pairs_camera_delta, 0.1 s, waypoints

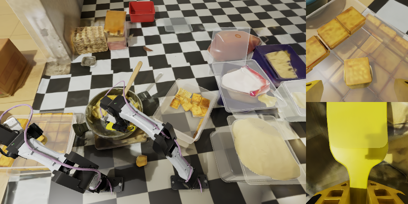R -160 141 870, -5 54 84, 32 -79 53, 14. L -604 157 757, -55 -4 84, 67 -61 41, 76. Camera 967, 1 -55 -83

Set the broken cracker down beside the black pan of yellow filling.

R: position x=+0 y=+4 z=+6 rotation rx=-0.1 ry=+0.0 rz=-0.3 grip=-2 | L: position x=+1 y=+0 z=+0 rotation rx=+0.1 ry=+0.4 rz=+0.2 grip=+1
